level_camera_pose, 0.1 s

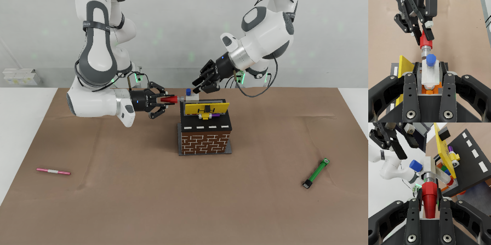R -47 611 571, 86 35 38, 1 72 -69, 28. L 49 556 584, -71 70 0, -2 -2 100, 36. Camera 876, 1 80 60, 100 -1 0
R488653393586535538501572431028 L512639396429570500498498600036

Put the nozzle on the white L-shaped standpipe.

R488652395586535538502572431000 L510641396429571499498498600036
